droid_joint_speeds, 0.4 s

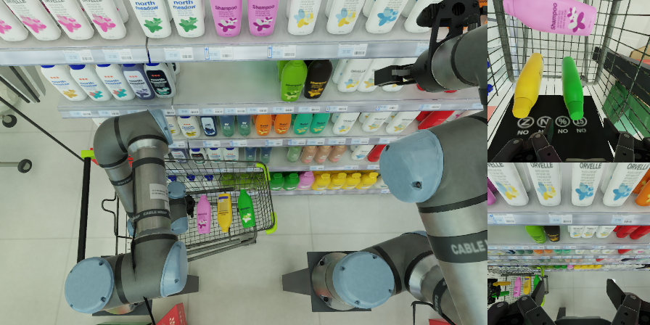R joints -72 -54 -111 -78 80 15, 376 -372 421, 47 -3 -88, -1 -100 3, 88. L joints -79 -188 -114 25 110 89, 285 320 -483, -17 32 -93, -97 -21 11, 73. Camera -4 -48 948, 37 1 -93, -2 -100 -1

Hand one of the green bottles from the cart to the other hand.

[0.00, 0.00, 0.00, 0.00, 0.00, 0.00, 0.00, 0.11, -0.12, 0.13, 0.00, -0.04, 0.03, 0.16]
